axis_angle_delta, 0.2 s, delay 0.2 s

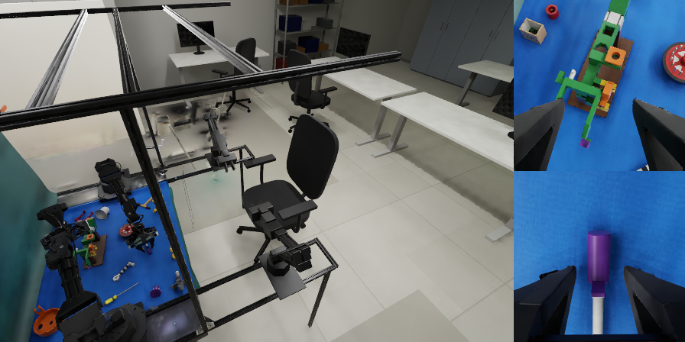R -143 90 20, -5 21 -98, 98 21 0, 33. L 82 137 330, 18 -72 -67, -97 -24 0, 47. Camera -346 1033 1182, -32 -70 -63, -91 42 0

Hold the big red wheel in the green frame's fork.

right position: 0.0 -0.5 5.2; rotation: 0.97 0.24 0.06 2.0; gripper: 3.4
left position: 0.0 0.0 0.0; rotation: 0.79 -0.61 -0.01 0.1; gripper: 4.8
